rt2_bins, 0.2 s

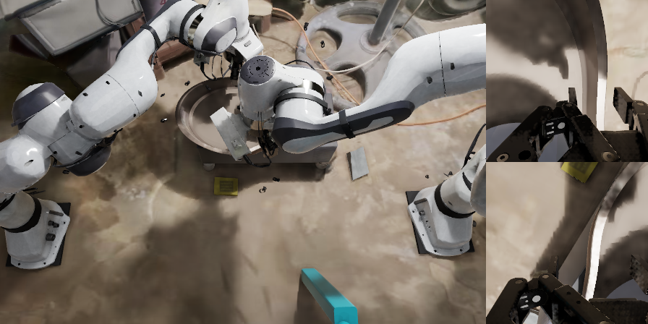R 145 -73 235, 2 -3 -100, 88 47 1, 76. L 389 -19 211, 0 -5 -100, 99 -11 0, 45. Camera -284 -29 1123, 39 1 -92, -3 -100 -2

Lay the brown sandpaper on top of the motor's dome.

0 122 108 138 131 130 146 11 119 146 144 129 128 133 124
